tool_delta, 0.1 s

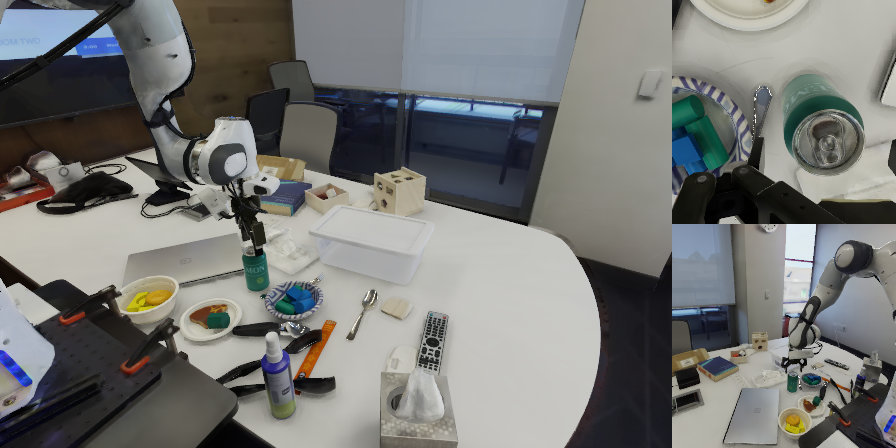R -239 530 851, -1 100 -1, -54 0 84, 89. Camera 659, -1 48 88, 100 3 0

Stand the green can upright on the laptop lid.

R500500517500500500499
